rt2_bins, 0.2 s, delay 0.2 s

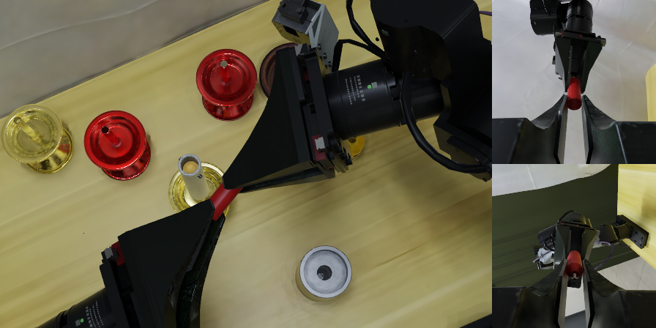R 248 -27 340, 20 93 -31, -14 -29 -95, 16. L 221 15 333, 8 -94 32, -28 -33 -90, 15. Camera 117 23 958, 22 -9 -97, -38 -92 0

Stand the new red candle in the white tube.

0 128 129 128 128 128 128 236 128 128 128 128 128 128 243
